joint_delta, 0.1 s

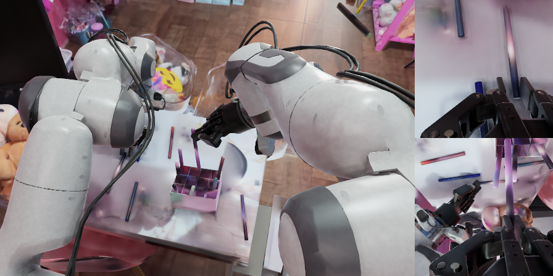R joints 47 4 -24 -129 66 130 -111, 473 98 238, -4 73 -68, -100 2 8, 9. L joints -1 54 11 -78 -3 88 11, 520 343 23, -69 2 -73, 3 100 -1, 24. Camera -89 -66 969, 60 15 -79, 24 -97 0

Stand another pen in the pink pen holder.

R504489504501506497499491 L508503503511497473490499
